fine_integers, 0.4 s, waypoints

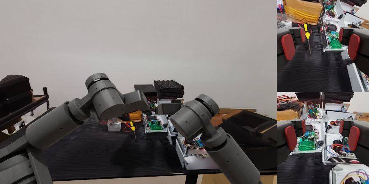R 841 -175 193, 90 0 -44, 1 -100 4, 106. L 808 3 177, 78 -25 -58, -9 -95 29, 106. Base. Camera 116 1 518, 96 1 -28, 1 -100 3
84055,-17488,19335,26475,480,16454,10600,80844,328,17681,25508,710,12402,10600,0,0,0

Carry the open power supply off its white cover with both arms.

84028,-17541,19353,26464,534,16506,10600,80953,401,17692,25517,794,12416,10600,1492,-1221,0
